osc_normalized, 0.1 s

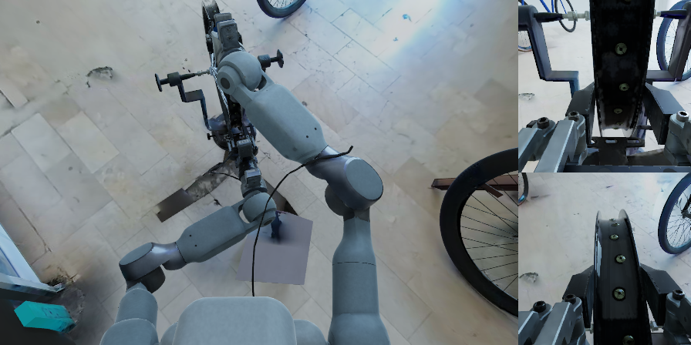R 845 79 678, 85 23 -47, 25 -97 -2, 37. L 675 40 439, 96 25 -8, 25 -97 -3, 37. Camera 73 -27 1507, 38 0 -92, -1 -100 0

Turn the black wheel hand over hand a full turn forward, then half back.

[0.000, 0.000, 0.000, 0.000, 0.000, 0.000, 0.36, 0.000, 0.003, 0.000, 0.000, 0.000, 0.000, 0.36]
